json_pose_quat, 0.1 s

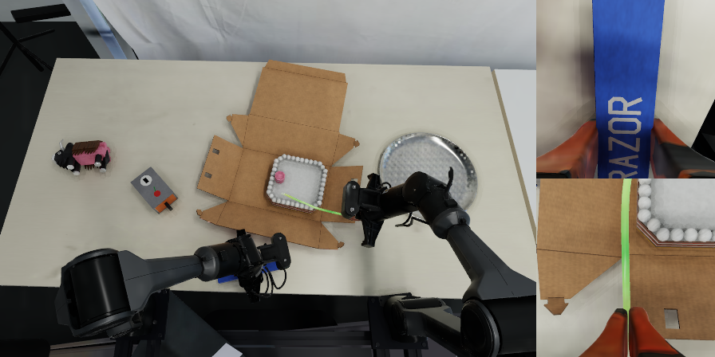R 216 -192 99, 5 39 -92, 98 -17 -2, 4. L 99 48 17, 1 0 -100, -97 -24 0, 33. Camera -5 -2 885, 37 1 -93, 2 -100 0
{"right": {"position": [0.216, -0.192, 0.099], "rotation": [0.137, -0.752, -0.628, -0.145], "gripper": 0.004}, "left": {"position": [0.099, 0.048, 0.017], "rotation": [0.000, -0.788, 0.616, -0.003], "gripper": 0.033}}

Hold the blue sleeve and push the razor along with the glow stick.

{"right": {"rotation": [0.136, -0.753, -0.628, -0.144], "gripper": 0.000}, "left": {"position": [0.100, 0.050, 0.051], "rotation": [0.008, -0.785, 0.619, -0.002], "gripper": 0.000}}
